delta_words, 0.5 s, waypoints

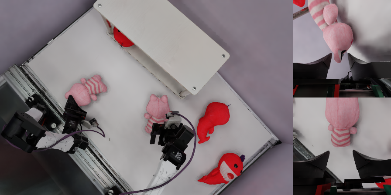R 62 1088 -96, -25 86 45, 96 28 0, 84. L -369 1126 54, 14 42 90, -36 87 -35, 60. Camera 1191, 0 100 6, 100 0 0

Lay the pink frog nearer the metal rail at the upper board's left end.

R right 0 L right 6 down 3 near 2 tipnear 1 cw 1 tipright 2
